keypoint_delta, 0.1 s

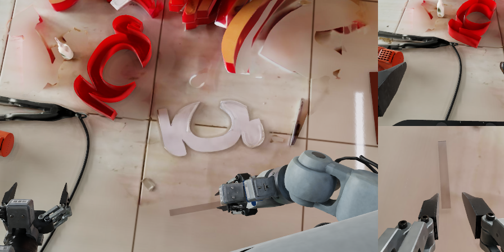R 72 1126 72, -53 85 -8, -15 0 99, 28. L -304 973 98, 0 58 81, 100 1 -1, 101. Camera 1202, 0 98 22, 100 0 0

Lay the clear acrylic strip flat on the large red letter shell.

R494502498502502504502502495
